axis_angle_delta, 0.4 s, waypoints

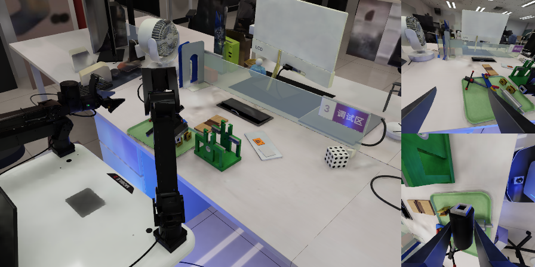R 284 -6 83, 34 -4 -94, -93 13 -34, 36. L 243 265 160, 98 -17 -9, -16 -98 7, 88. Camera -377 -765 754, 61 57 -55, 68 -73 0

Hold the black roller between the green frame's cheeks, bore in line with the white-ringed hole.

right position: 2.0 -3.3 4.7; rotation: -0.28 0.26 0.92 22.6; gripper: 0.0
left position: 3.2 -0.1 -1.0; rotation: 0.80 0.52 -0.29 26.9; gripper: 3.4
